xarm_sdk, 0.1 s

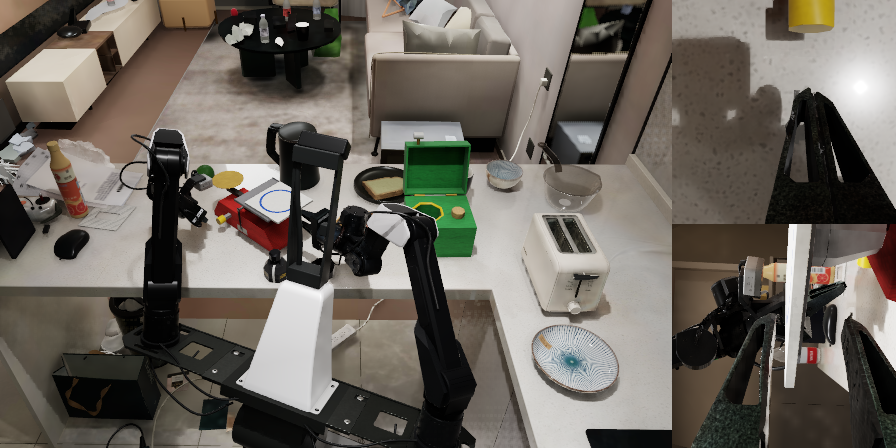R 329 138 143, 32 95 -1, 0 -1 -100, 28. L 297 426 74, 54 -19 -82, -34 -94 -1, 0. Camera -623 -373 1003, 71 31 -63, 39 -92 -1
right.set_servo_cartesian([328.5, 138.3, 143.0, -90.8, -0.2, -18.4])
right.set_gripper_position(238)
left.set_servo_cartesian([297.1, 425.8, 73.8, -179.6, -35.0, -20.3])
left.set_gripper_position(0)

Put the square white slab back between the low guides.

right.set_servo_cartesian([329.1, 135.4, 145.8, -90.2, -0.2, -18.6])
right.set_gripper_position(250)
left.set_servo_cartesian([297.2, 425.7, 73.8, -179.7, -34.9, -20.2])
